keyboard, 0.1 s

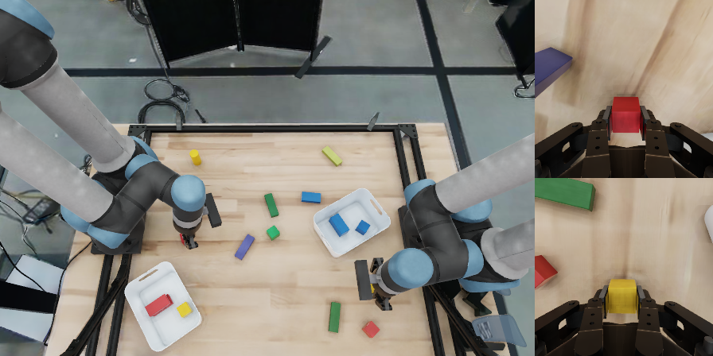R 288 994 140, 1 100 0, -3 0 100, 28. L -246 992 286, -23 97 -9, 37 1 -93, 28. Camera 1029, -1 90 43, 100 1 0

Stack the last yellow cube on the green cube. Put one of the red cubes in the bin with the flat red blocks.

R> r1 x28 L> x28
